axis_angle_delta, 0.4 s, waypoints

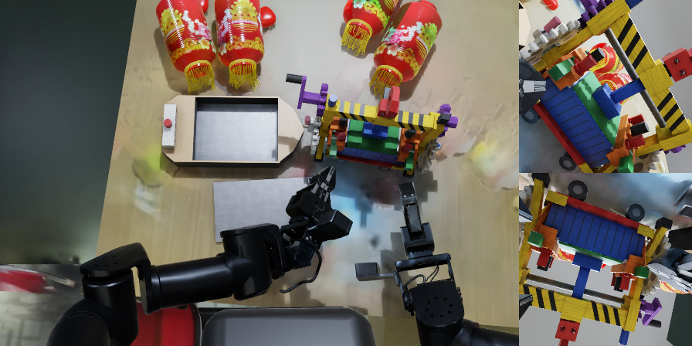R 365 -276 140, 98 9 -15, 12 27 95, 69. L 415 -123 96, 87 -41 -26, -49 -75 -45, 0. Camera 155 20 1162, 24 0 -97, 0 -100 0

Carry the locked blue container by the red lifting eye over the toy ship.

right position: 0.3 0.1 3.1; rotation: -0.64 -0.20 0.74 25.7; gripper: 7.0
left position: 0.0 0.0 0.0
